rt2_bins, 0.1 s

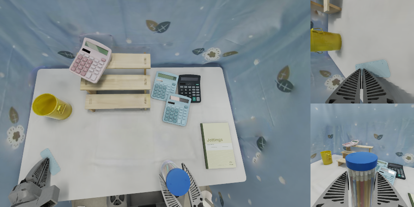R 289 -89 190, 91 31 -26, 32 -95 0, 76. L 344 425 16, 71 21 -67, -65 -17 -74, 3. Camera 393 -4 663, 27 -9 -96, -7 -99 8

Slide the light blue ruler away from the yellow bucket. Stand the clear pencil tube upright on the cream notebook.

0 128 129 128 128 128 129 106 121 126 128 128 127 134 245
